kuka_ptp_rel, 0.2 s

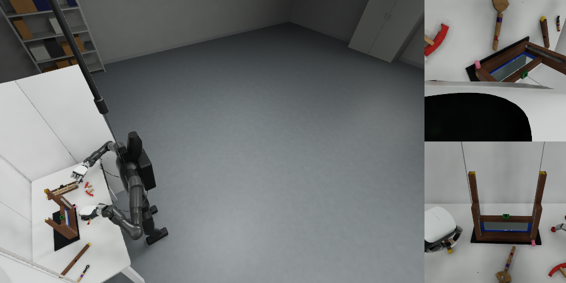R joints -15 -59 27 -20 -59 -14 -22, 408 -175 213, 43 52 -74, 12 78 61, 44, tips -61 120 175, -55 187 167, -41 122 106, -58 127 97, -85 124 93. L joints -24 57 -22 -48 45 10 -46, 376 186 207, 38 0 -93, 66 -71 27, 11, tips -6 137 182, -6 168 178, 5 124 115, 24 130 113, 45 130 116. Camera -29 1224 1692, -37 -59 -72, -84 53 0

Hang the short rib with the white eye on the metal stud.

R: PTP_REL {A1 -4.39, A2 -3.23, A3 5.79, A4 -0.07, A5 -1.08, A6 2.03, A7 -2.34}
R: GRIP(38.5)
L: PTP_REL {A1 -2.36, A2 -5.22, A3 2.13, A4 3.49, A5 -2.92, A6 -1.75, A7 -3.73}
L: GRIP(0.0)
